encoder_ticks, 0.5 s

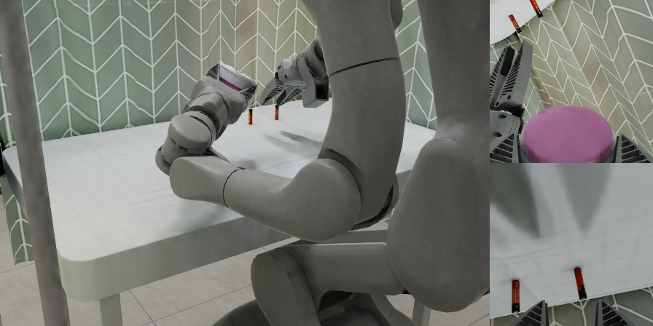R joints 47 -9 -162 -134 -12 -68 23, 585 -138 86, 78 0 -62, 12 98 16, 40. L joints 95 2 -10 -110 -174 32 50, 467 50 183, 68 -73 13, 61 65 46, 80. Camera -476 648 427, 78 -52 -36, -55 -83 1
2578,1942,202,527,1914,1280,2309,40,3133,2066,1937,798,70,2407,2616,80

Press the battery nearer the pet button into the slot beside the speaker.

2517,2078,150,596,1889,1202,2338,36,3133,2066,1937,798,70,2407,2616,40
